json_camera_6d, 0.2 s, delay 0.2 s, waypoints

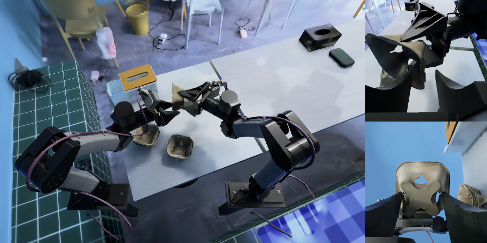R -2 -93 800, -82 -49 29, 0 51 86, 68. L -32 -51 784, 89 -42 19, 46 77 -45, 39. Camera 858, 1 -49 -87
{"right": {"position": [-0.002, -0.093, 0.800], "rotation": [0.570, -0.708, 0.418, 0.002, 0.510, 0.860], "gripper": 0.068}, "left": {"position": [-0.032, -0.051, 0.784], "rotation": [-0.043, -0.485, -0.873, 0.462, 0.765, -0.448], "gripper": 0.039}}

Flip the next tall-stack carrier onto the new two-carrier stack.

{"right": {"position": [-0.003, -0.093, 0.800], "rotation": [0.559, -0.715, 0.420, 0.002, 0.508, 0.861], "gripper": 0.050}, "left": {"position": [-0.030, -0.058, 0.777], "rotation": [-0.048, -0.455, -0.889, 0.450, 0.785, -0.427], "gripper": 0.039}}
